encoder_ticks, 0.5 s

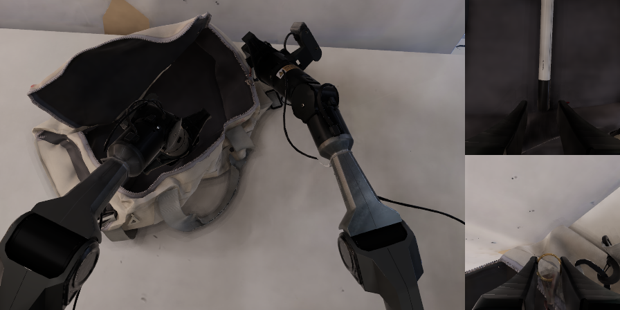R joints 22 157 -149 29 26 37, 655 2 124, 74 51 -45, -14 -53 -83, 23. L joints -22 127 -96 2 46 -67, 474 132 43, 29 -5 -95, 67 -70 25, 31. Camera 84 -1 895, 41 3 -91, 8 -100 0
2295,3833,357,2382,2344,2464,23,1795,3491,952,2072,2576,1285,31

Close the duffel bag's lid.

2295,3833,357,2382,2344,2464,0,1771,3266,1060,2194,2559,1234,15
